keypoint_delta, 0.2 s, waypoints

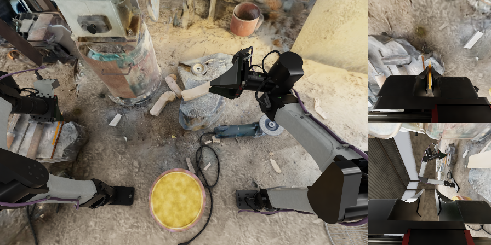R 86 404 272, -98 0 18, 0 100 -1, 30. L -515 585 240, -2 94 34, 100 5 -8, 6. Camera 704, -1 94 35, 100 1 0

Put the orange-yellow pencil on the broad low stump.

R500500500500495500500504500 L500514491501506480513509477
